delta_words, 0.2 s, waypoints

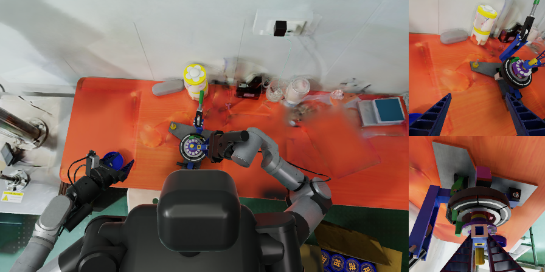R -2 1086 303, -45 86 23, -9 21 -97, 20. L -306 1032 248, 53 39 75, 84 -32 -43, 79. Camera 1244, 0 95 31, 100 0 0

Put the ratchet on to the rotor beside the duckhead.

R right 1 down 5 away 1 tipaway 0 close 20 L right 0 tipaway 0 open 1
